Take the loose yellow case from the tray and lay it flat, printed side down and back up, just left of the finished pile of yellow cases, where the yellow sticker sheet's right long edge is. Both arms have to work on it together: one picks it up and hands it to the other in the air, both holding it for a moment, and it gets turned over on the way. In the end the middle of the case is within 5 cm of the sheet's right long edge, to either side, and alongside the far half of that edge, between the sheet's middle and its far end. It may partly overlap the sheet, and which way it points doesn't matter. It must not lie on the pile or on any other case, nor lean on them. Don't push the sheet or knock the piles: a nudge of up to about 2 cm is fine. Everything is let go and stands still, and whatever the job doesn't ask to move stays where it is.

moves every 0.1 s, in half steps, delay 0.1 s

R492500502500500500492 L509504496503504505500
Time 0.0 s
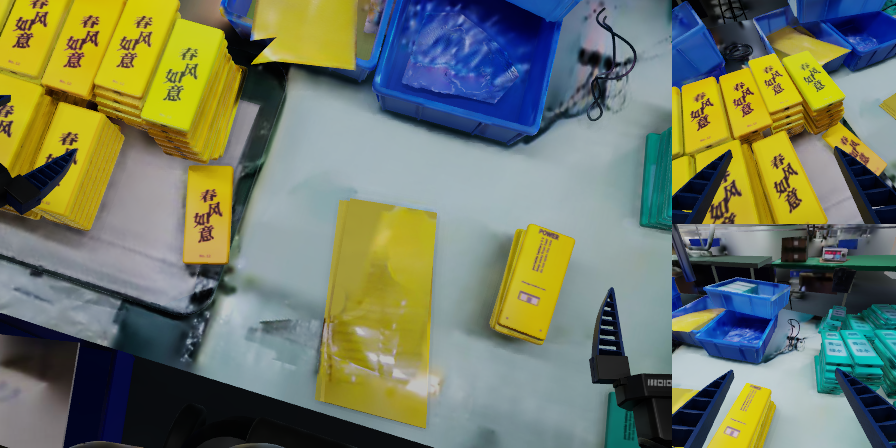C577 R590687276504526597600501496102e543672160 L415693326551559563578500437102e396674223

R482502504500500502493 L520508491507508511500
R479502505e511482475 L525512486507510511500e486486468
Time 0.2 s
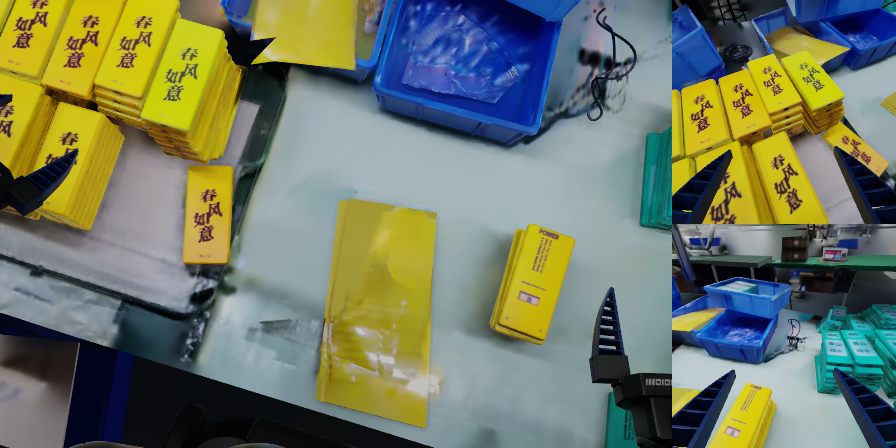C577 R589687277503526597600501496096e543672159 L417693326550559563576505435102e396674222

R478502503e521476468 L525512486507510511500e480480466
R478506501 L519514485504508509500
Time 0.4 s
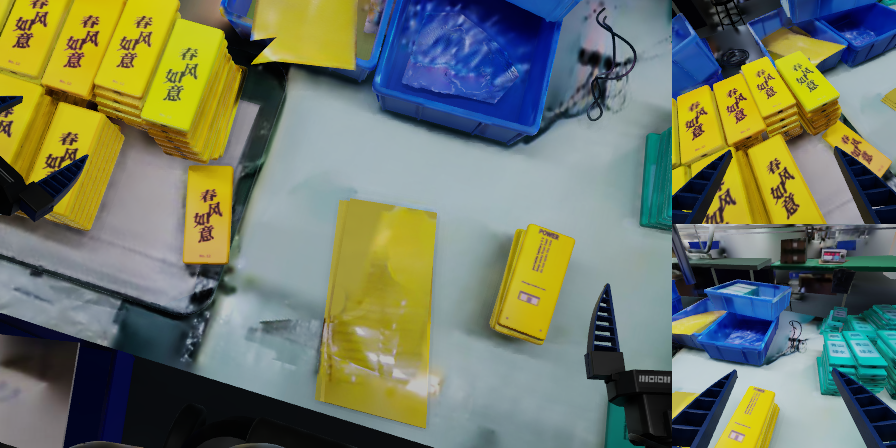C577 R588686277504525597600502495096e543671157 L419694325550559564574508434102e395673220

R478504503497496505500 L518512490504508509500
R474502504496496507500e524482482 L516512490504508509500e492490483
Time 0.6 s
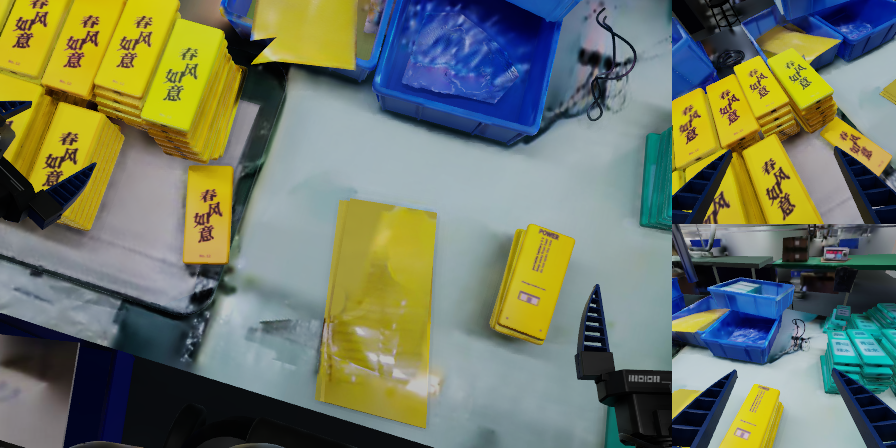C577 R585687277503526596600504496096e545669155 L421695324550559563571513431102e394672218

R470504505497496505500e529478477 L518510490506508509500e492488481
R466506506497496505500 L520512487505510511500
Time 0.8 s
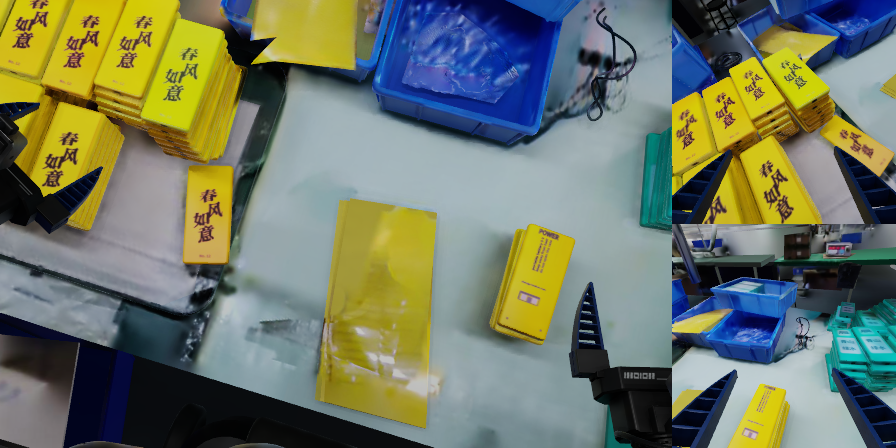C577 R582687278501527596600505498096e547668154 L423696323550559563569517429102e394672216

R468506505496496507500 L520512489505508511500
R479500505499496506500e520488489 L513508493504506507500
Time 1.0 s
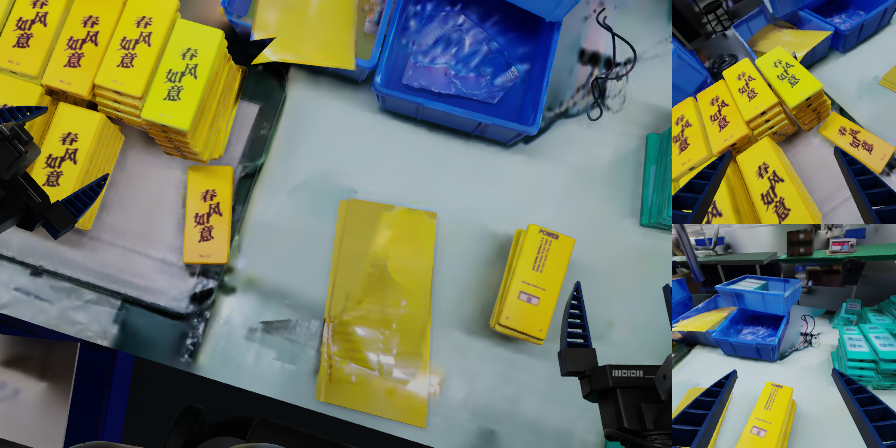C577 R579688279499529596600508498096e548667152 L425697322549560563566522428102e394671215

R481500505499496506500e528486489 L515510492504508509500
R474508502494494510500 L520514491507510513500
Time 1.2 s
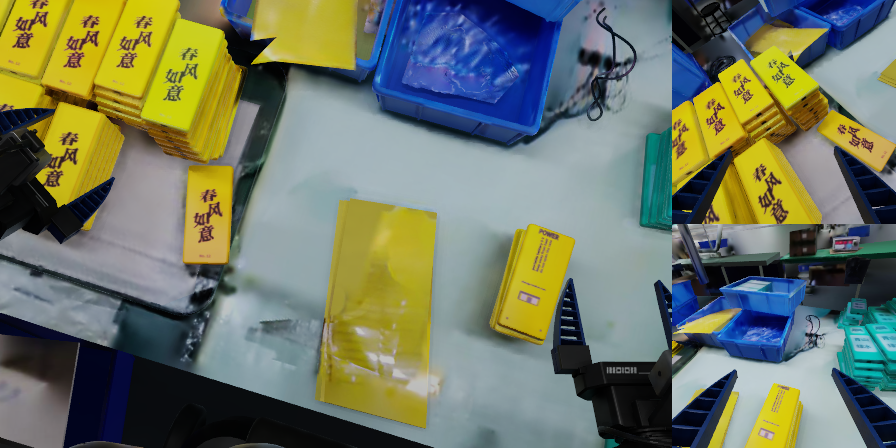C577 R577688279497529596599511500096e550666152 L426698321549561562563525426102e394672214

R470504505495494512500 L526516488507510513500
R473500506496494511500 L522514489505510511500
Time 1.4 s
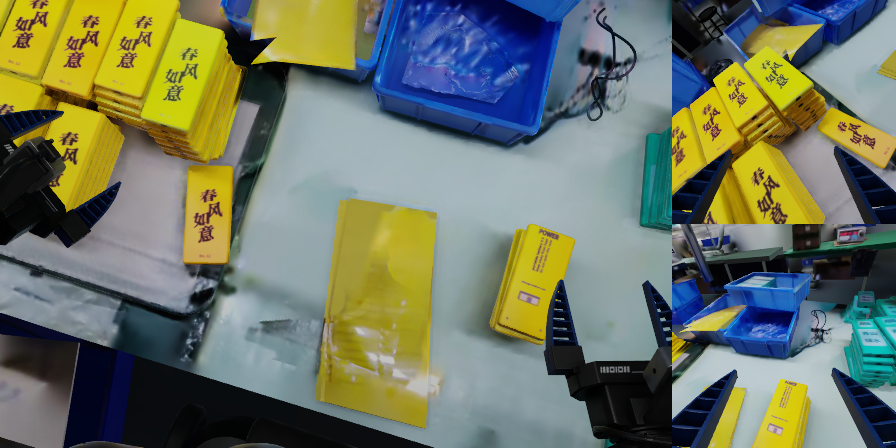C577 R575689279495531595599514501096e551665152 L428699321548561562560529425102e395672214

R471500509496494511500 L522514489507512513500
R469500509496494511500e523496501 L522514491508512515500
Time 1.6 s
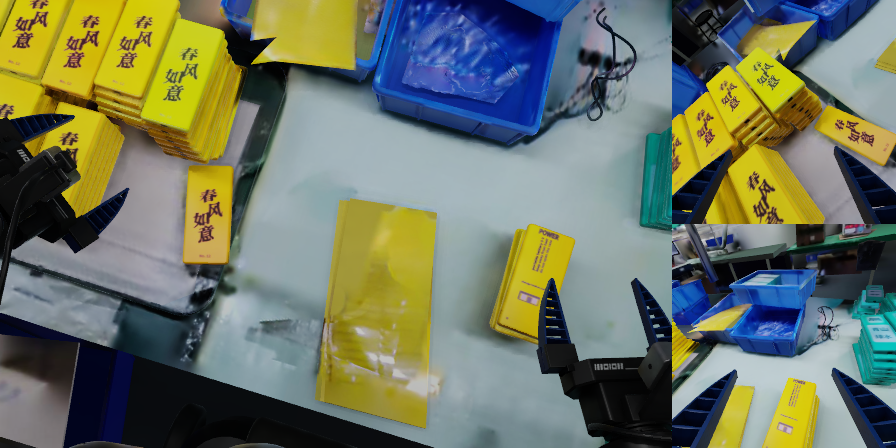C577 R573689280492532594598518502096e552666152 L430700320548562562555534424102e396672213

R469500507496494511500e525496500 L524516488506512515500
R475502506496494509500 L520512491505510513500
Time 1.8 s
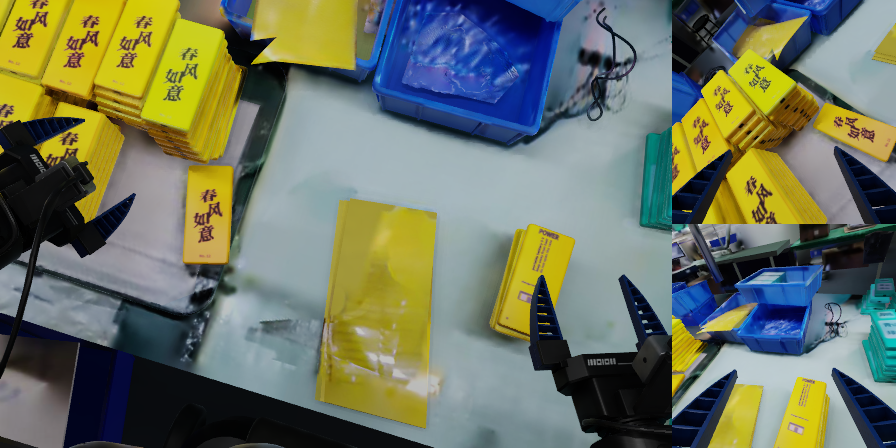C577 R570689281489533594597523504096e554666152 L433702319547563562550539422102e396672212

R475502506496494511500 L519514492505510513500
R473500506496494511500 L520516491508512515500
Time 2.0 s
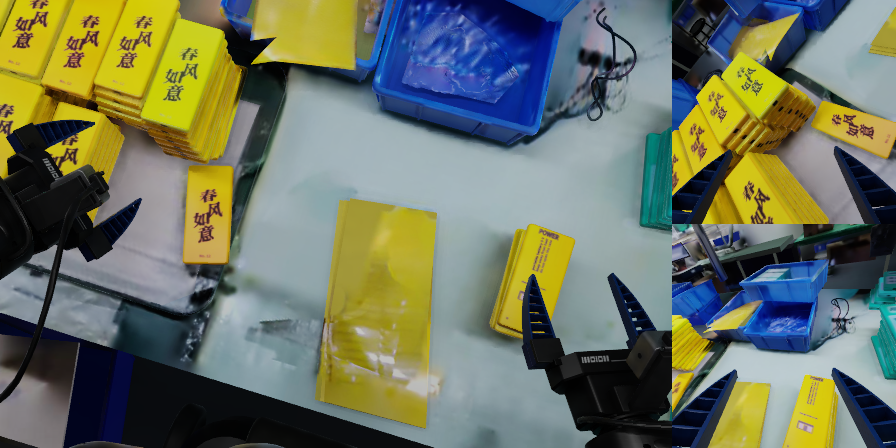C577 R566689281485534593596528505096e555666153 L435703318546565561543544421102e397672211

R471502507495494514500 L522518491508514515500
R477500507496494509500 L517514492505510511500
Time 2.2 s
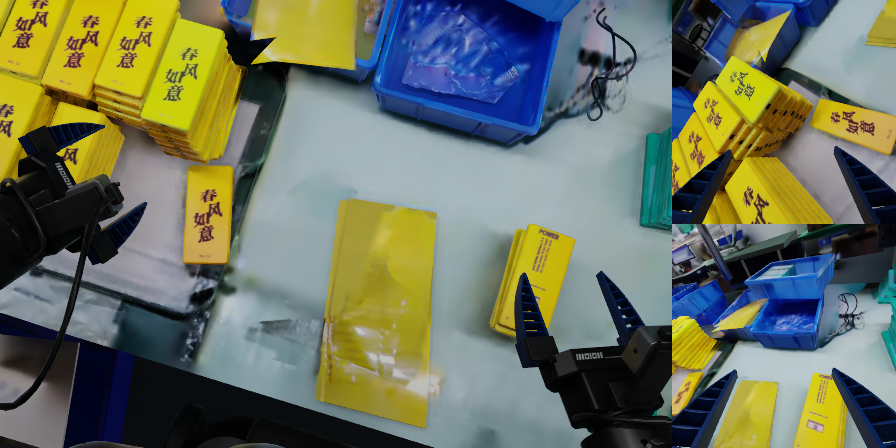C577 R564690282482535592595532506096e556666154 L436705317545565561538548421102e397673211

R477500507496494509500 L517514492505510511500
R473502506495494514500 L519516492506512515500
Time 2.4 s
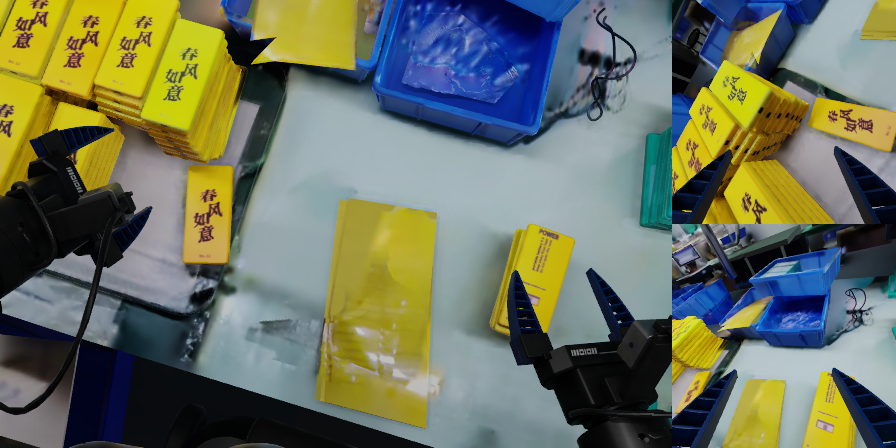C577 R561690282479535591593536508096e557667155 L438706316544566561532552420102e397673210

R471504507495494514500 L520518491506514517500
R481504505498496509500 L515512494505510511500
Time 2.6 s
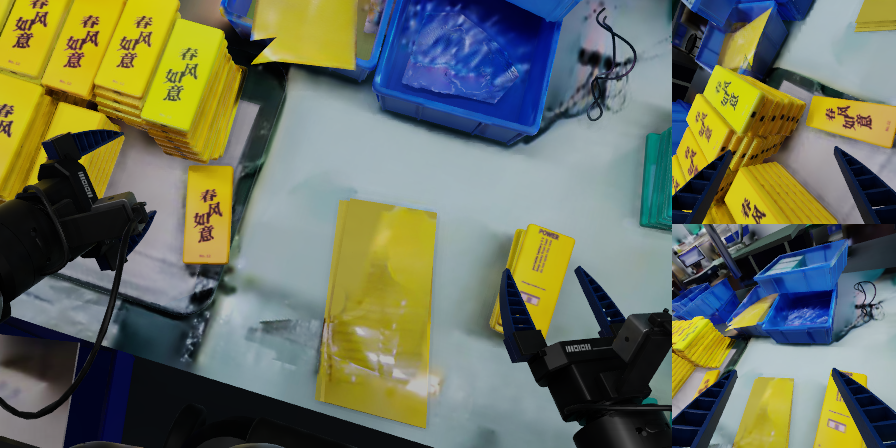C577 R558690283475536590591541509096e558667156 L440708316543567560524555420102e398673210

R481502505496494509500 L513512495503510512500
R475504506495494514500 L515516494506514517500
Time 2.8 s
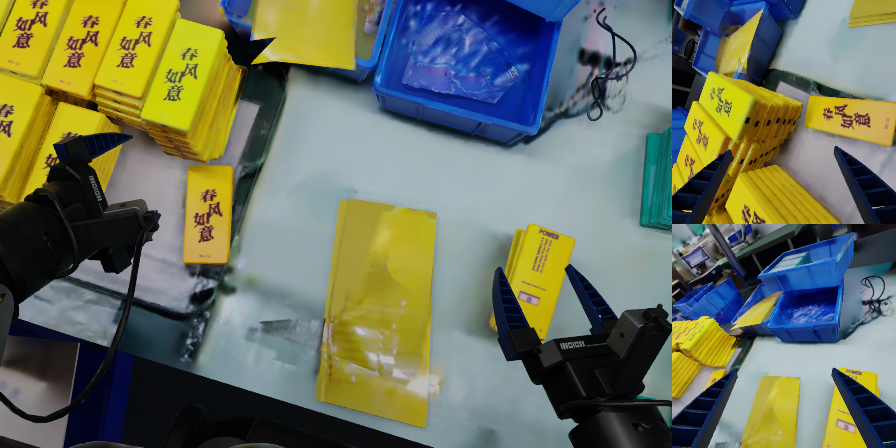C577 R556691283472536589589545510096e559668157 L441709315542569559520557420102e398673210

R471502509495494514500 L521516493507516519500
R483504506496496509500 L513510495502510510500
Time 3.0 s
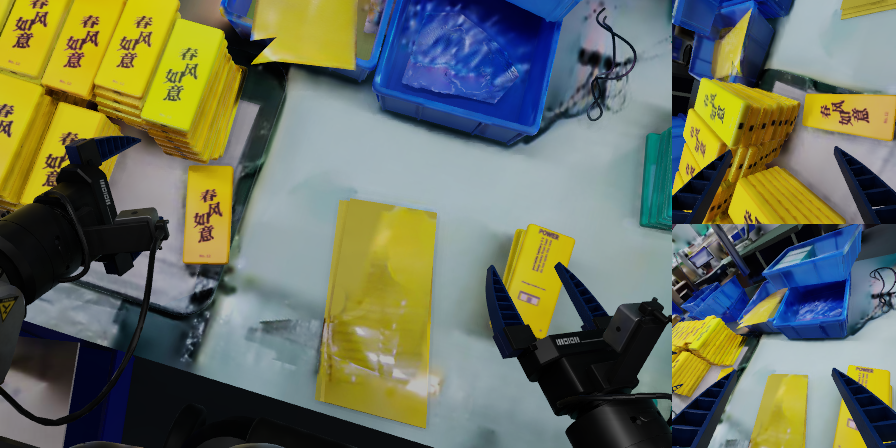C577 R554691284469536588587548510096e560668158 L443711315541570559513560421102e398673211

R483502506498494509500 L514510497503510512500
R475504506495494514500 L514516497506514517500
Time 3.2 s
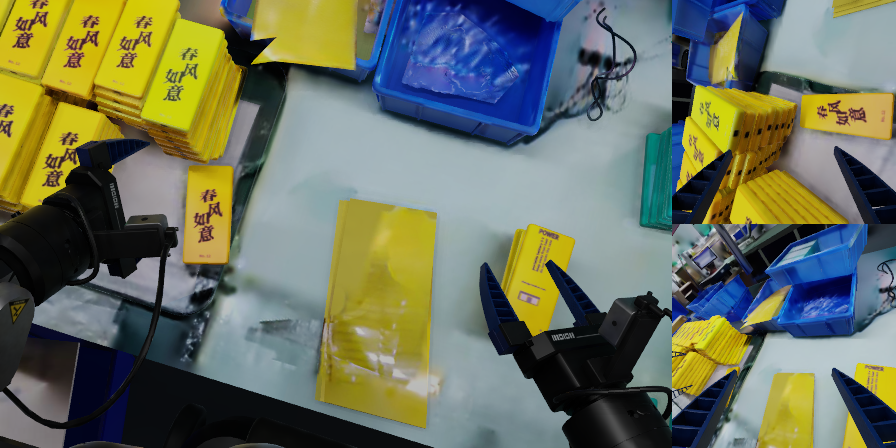C577 R552691284467536587585551511096e561669159 L444712314540571558508561421102e398673211

R473504506493494514500 L519518493506516517500
R471502507493492514500 L515518494505516519500
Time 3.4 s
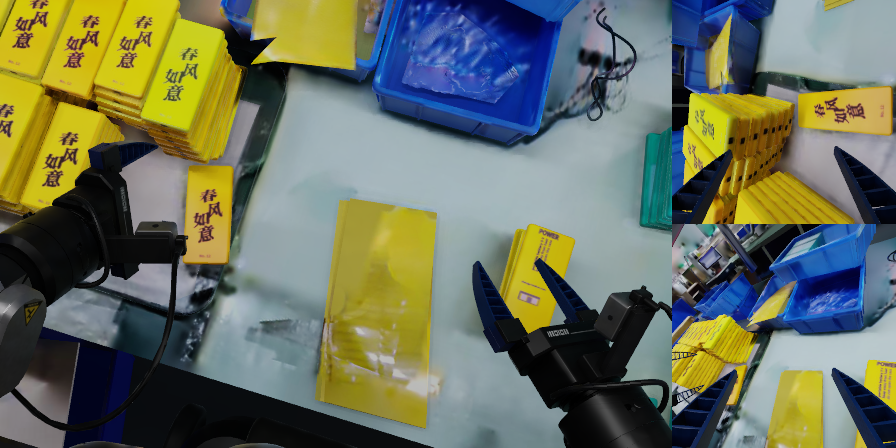C577 R550691285463536586582556512096e562670161 L445714314538572558500563422102e398673212

R471502509493492516500 L518518496505518519500
R475502508495492515500 L516516498504518518500
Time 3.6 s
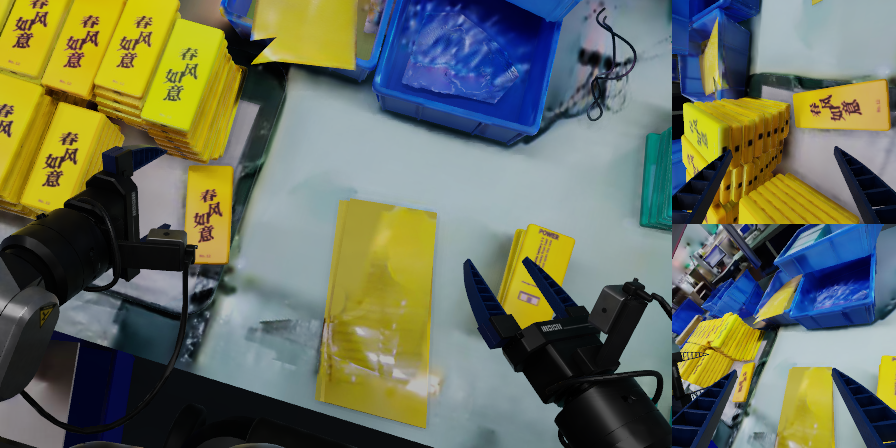C577 R547691286459536584578561512096e563671163 L447716313537574557490564424102e398674213

R475504508495492515500 L514518497505518519500
R473504508493492516500 L514520497505518521500
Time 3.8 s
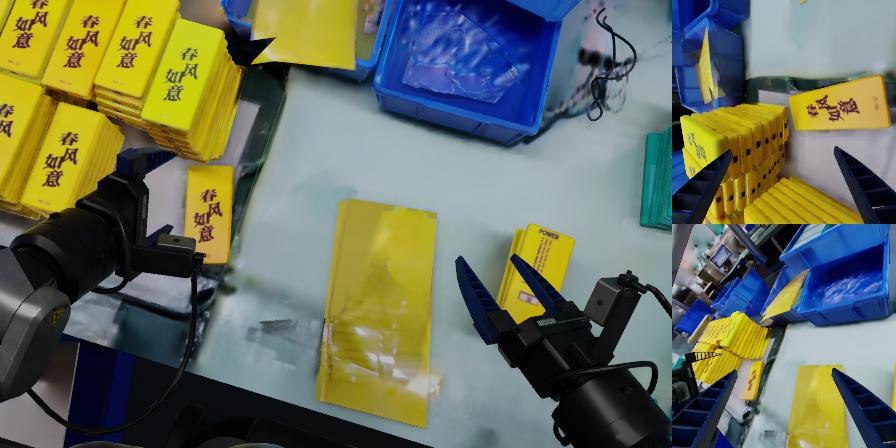C577 R543692287453534582573567514096e564672165 L448718313535575556478565427102e397674215

R475502506495494514500 L513518495502516518500
R477502506495494514500 L512518497502518518500
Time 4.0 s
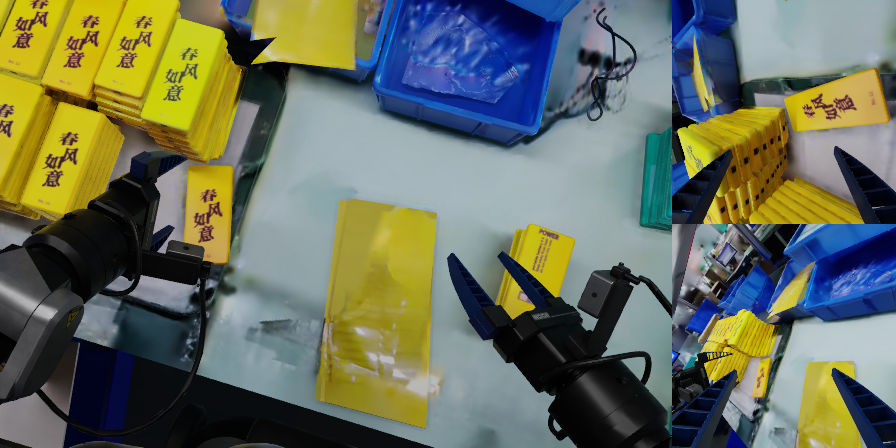C577 R541692287451534580570570514096e565672167 L449719313533577555472564428102e397674216

R473504506492492518500 L510520500503520520500
R478504509495494514500 L510518498502516516500
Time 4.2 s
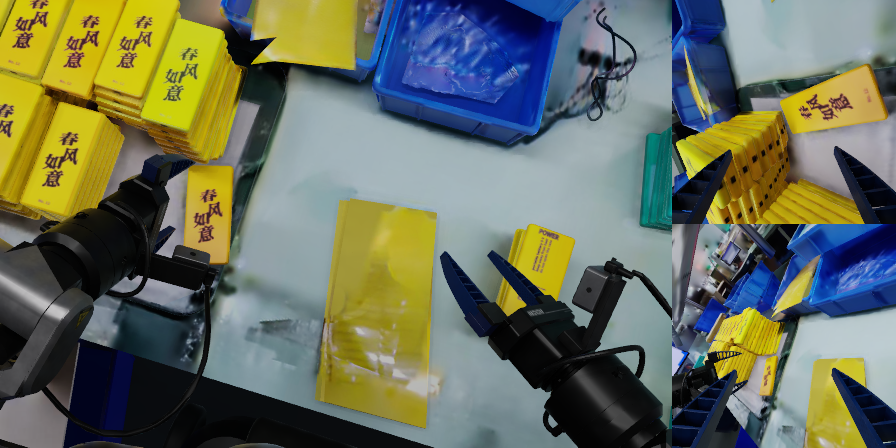C577 R539692288447533578566574514096e566673168 L451721313531578554463562431102e397674218

R480504509495494514500 L510518500502516518500
R473502506492492520500 L508520500504520524500
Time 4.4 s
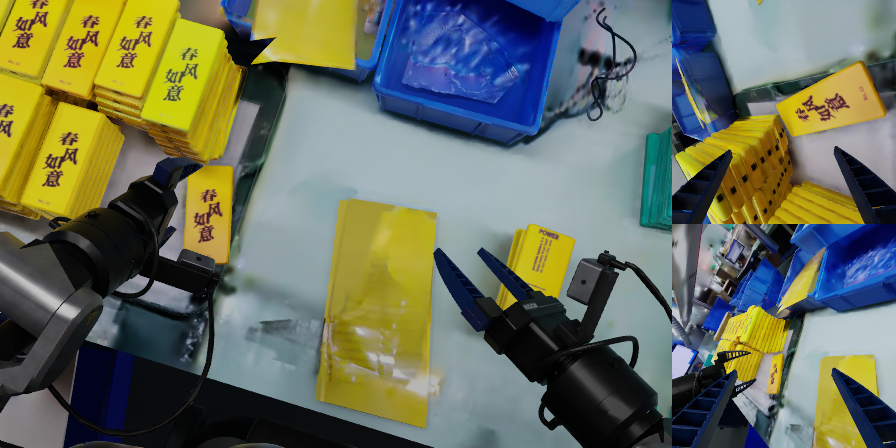C577 R536692288442531576560579514096e566674171 L452723313529580553453560435102e396675221

R479502507495494515500 L508514500502516516500
R480502509495494514500 L508516498500518516500
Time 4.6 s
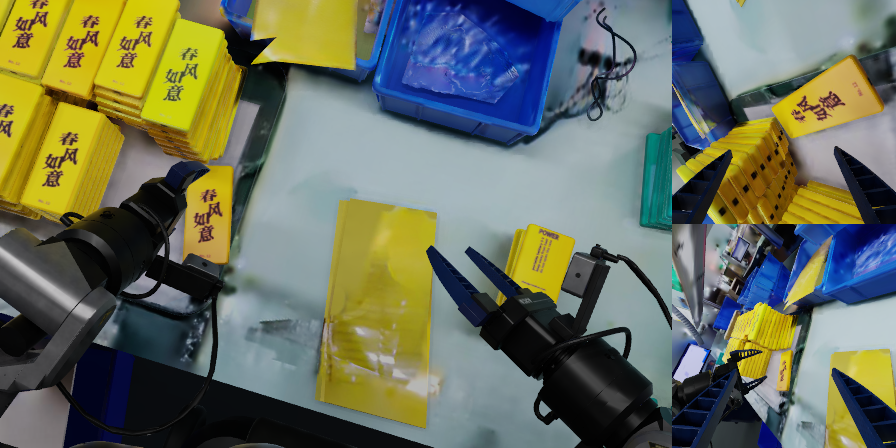C577 R534692289439529574556582513096e567674173 L452725313527581552446557438102e396675223

R473500508492492518500 L506520499502524524500
R481500507495494514500 L506514501502516516500
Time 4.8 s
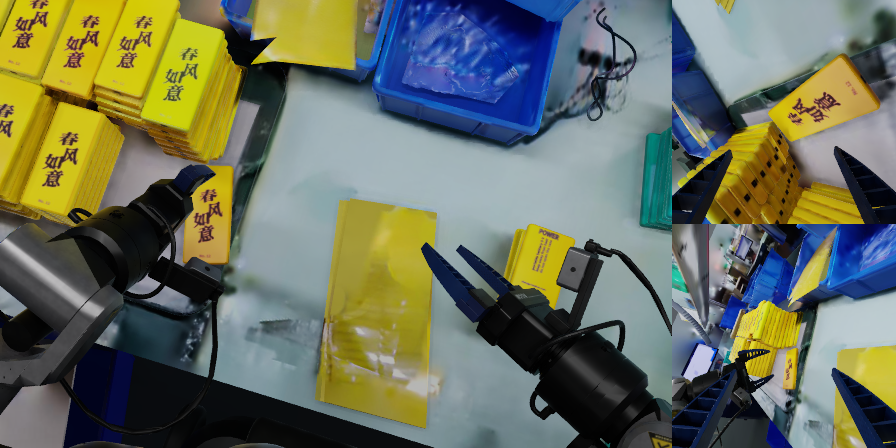C577 R531692290435527571549586512096e567675176 L453727313524583550435552445102e396675226

R481502507495492515500 L506514501500516516500
R475502508492490520500 L504520501500524525500
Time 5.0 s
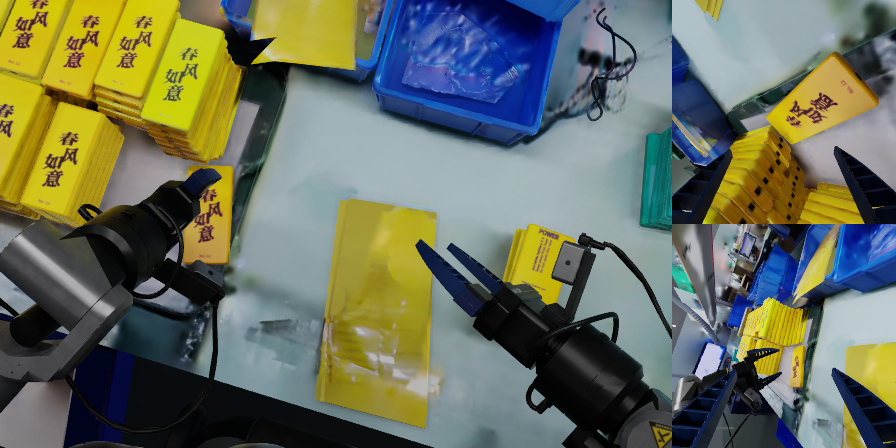C577 R529692290432524569544589512096e567676178 L454728312522585549429548448102e396675229

R485502508495494514500 L505512503499516515500
R485500508495496514500 L505510503499516515500e488488538
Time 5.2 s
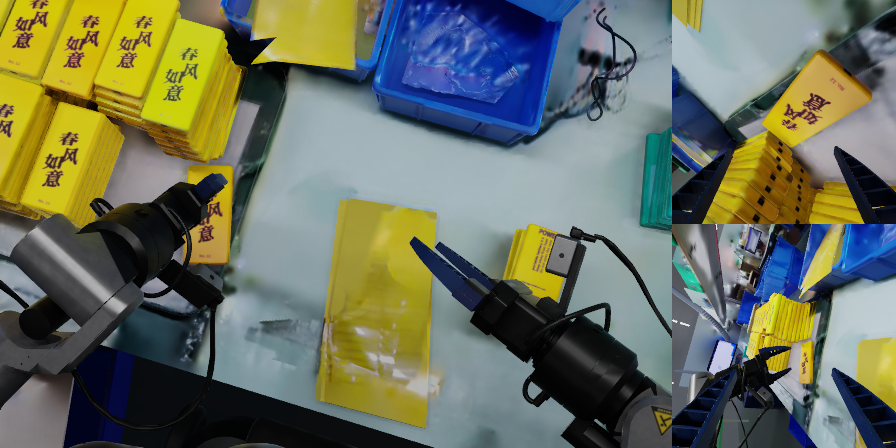C577 R528693291429522567540591511096e568677180 L454729313520586547424544453102e395674232

R479500507494494518500 L502516501499522521500e489486548
R483500506495494514500 L503510503499516515500
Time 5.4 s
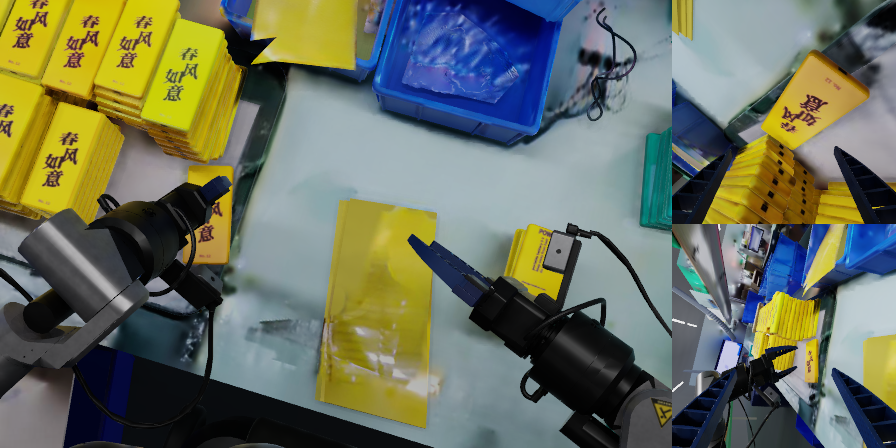C577 R526693291427520566534593510096e567677182 L455731313518587546418539457102e394673235

R485502506495494512500 L502510501499516515500
R483500506493492516500 L502512501498520519500
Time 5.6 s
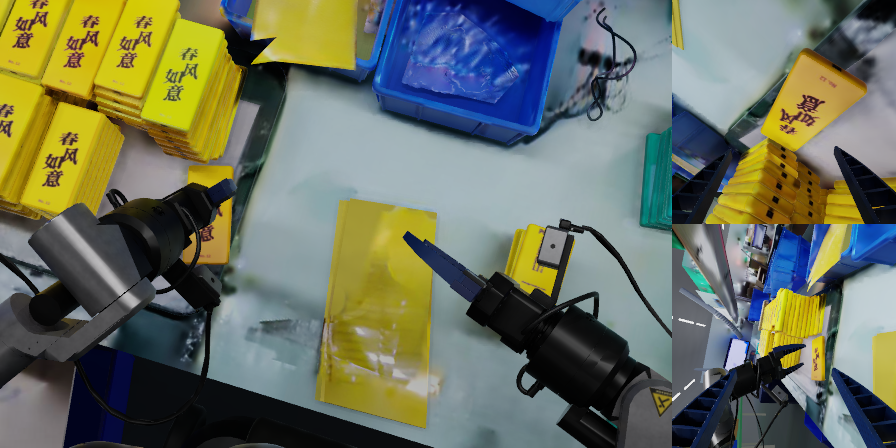C577 R525693292425518564530595509096e567678184 L455732313516588545414535462102e394673239

R483500508495494515500 L503510503498518517500e494486545
R485502508495494514500 L501508504497516515500e492480545
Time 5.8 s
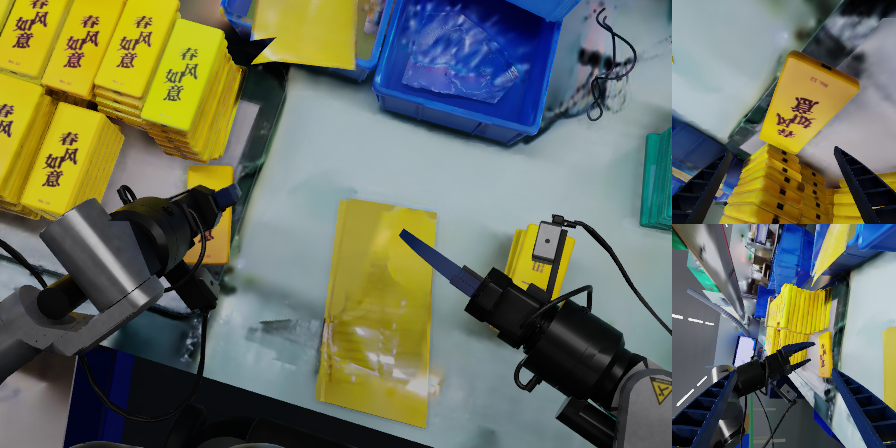C577 R523693292422514561524597508096e567678186 L455733313513589543410529468102e394672243

R485500506495494514500 L499510502497518515500
R487500507495494514500 L500510502497516515500
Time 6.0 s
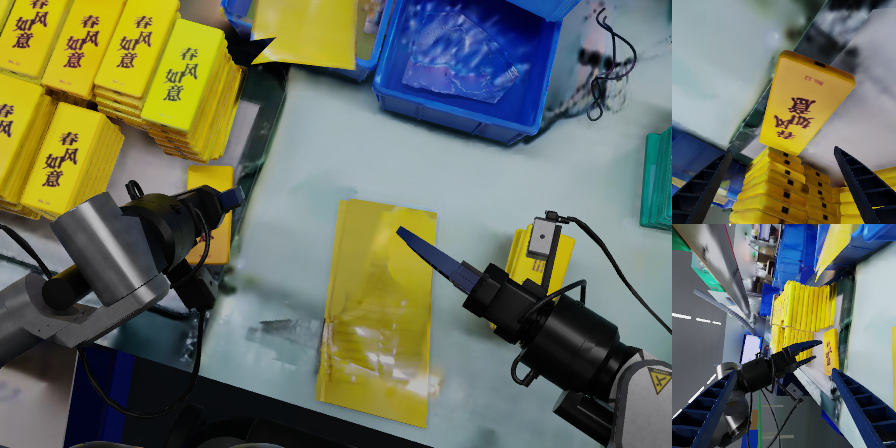C577 R521693293420512559519598506096e567679189 L455734313511590541406524474102e394670247

R491500504496496511500 L500506502498512511500
R491500504498496509500 L502504501498512509500e496482534
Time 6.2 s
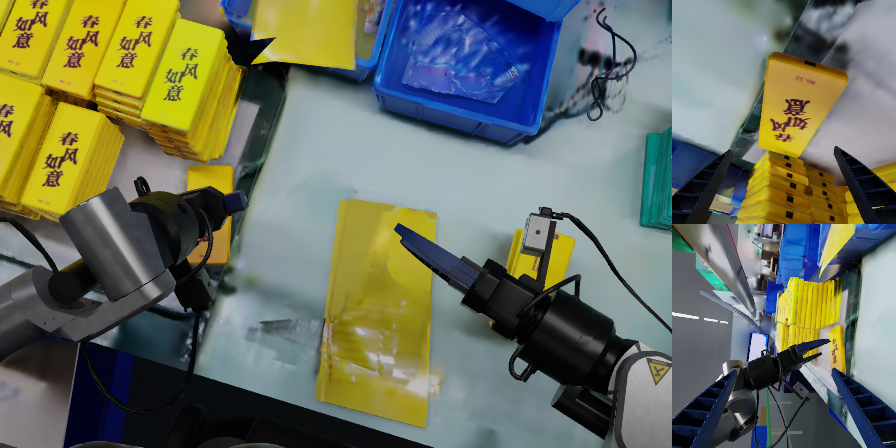C577 R520693294419509558514599505096e566679191 L455735314509591540404519479102e394670250

R488500503496496509500 L498506500498512511500e493478539
R489500505496496509500 L499504504498512511500
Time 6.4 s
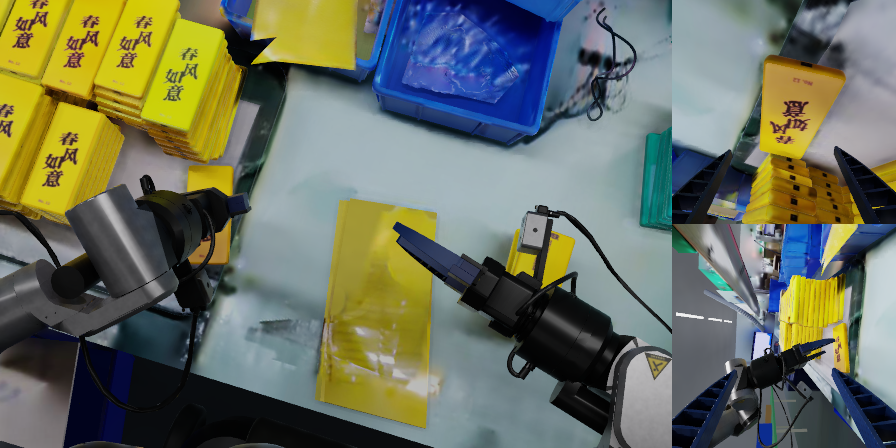C577 R520693294418507557511599504096e566680192 L456735314508592539403515483102e394668253

R491500504496496509500e512496516 L500506502498512509500
R491500504498496509500e516496515 L499504502498510509500
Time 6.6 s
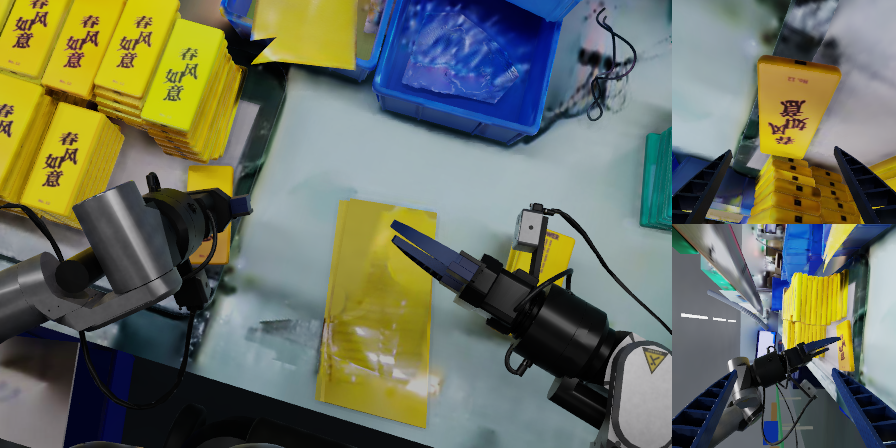C577 R518693294417505555508600503096e566680193 L456736314506592538402512487102e394667255

R493504504497496505500 L498504500496510509500e502482533
R493502506497498505500 L500504502498510509500e500478535
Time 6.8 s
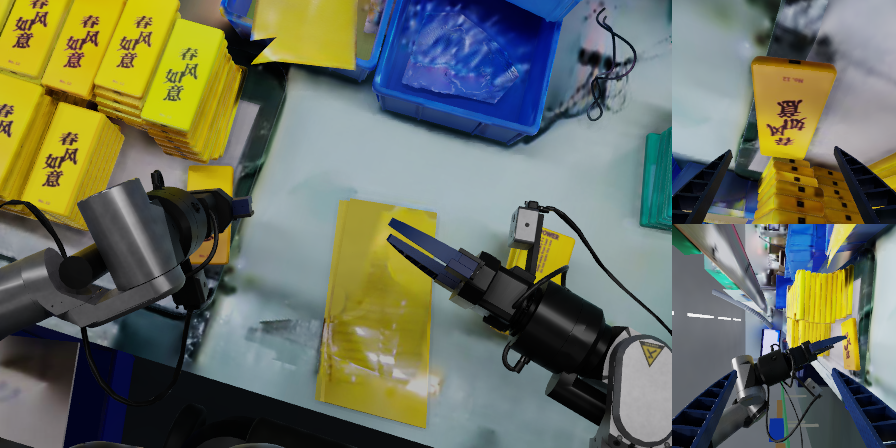C577 R518693295416503554505600502096e568679194 L456736314505593537401509491102e395666257

R493500506499498504500 L499502504500510508500
R489500505499498504500 L500504502498510509500
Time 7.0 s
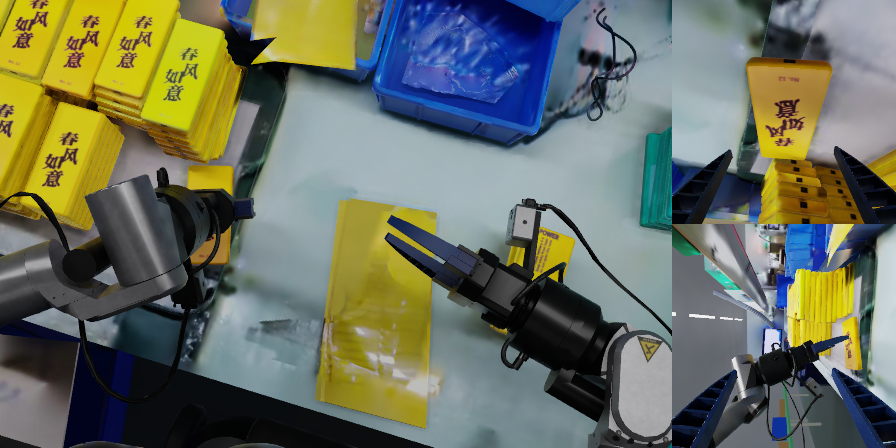C577 R517693295416502554503600501096e568679195 L456736314504593536400506494102e395664261

R489498505499498504500 L497504503496510509500
R491498504497498505500 L500504502497508507500e505480530
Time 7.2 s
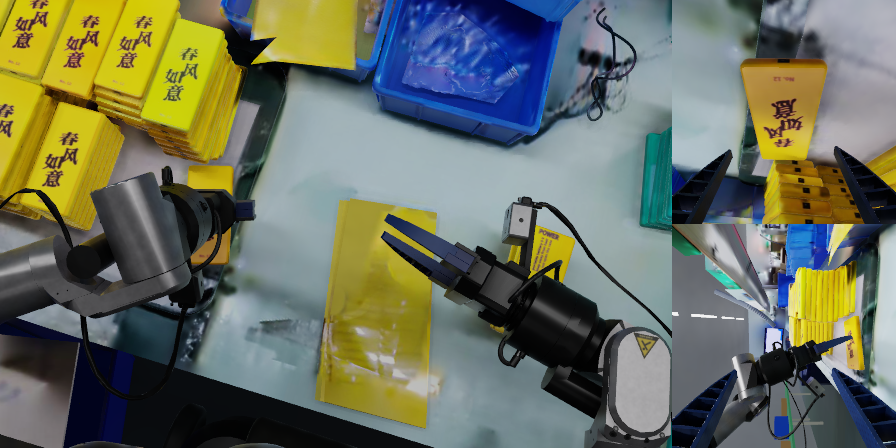C577 R516693296415501553502600501096e567680196 L456737314502594535400502499102e395663263

R495500503e510496508 L500502500499504504500e500478527
R496500501e511496504
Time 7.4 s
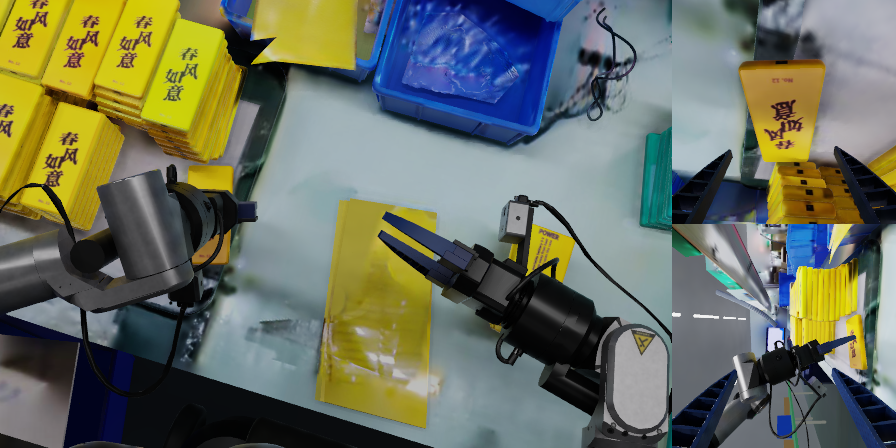C577 R515693296415500553500600500096e567679197 L456737314501594534400501500102e396662265

hold
hold
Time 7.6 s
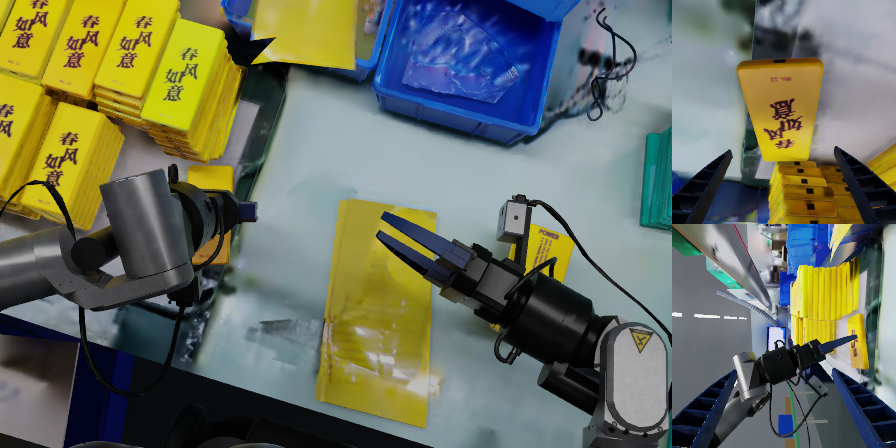C577 R515693296415500553500600500096e568679197 L456737314501594534400500501102e395661266

hold
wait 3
L499506504500500500490
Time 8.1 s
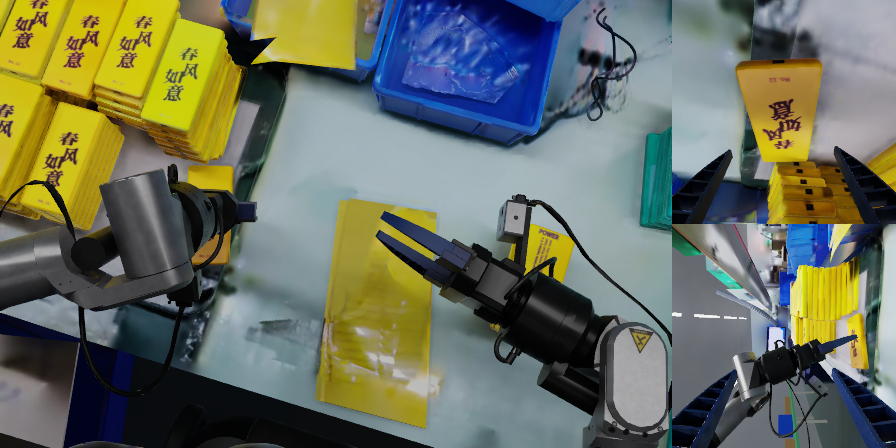C577 R515693296415500553500600500096e568679197 L456737314500594534400500501102e395661266

L499512506500500500490
L499514506500500500495
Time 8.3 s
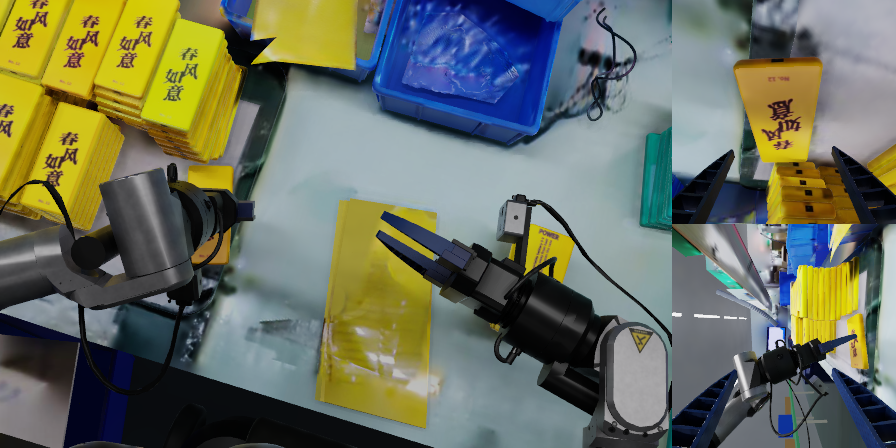C577 R515693296415500553500600500096e568679197 L455738315500594534400500500093e396661266

L501514504e503492514
L501512504e502488516
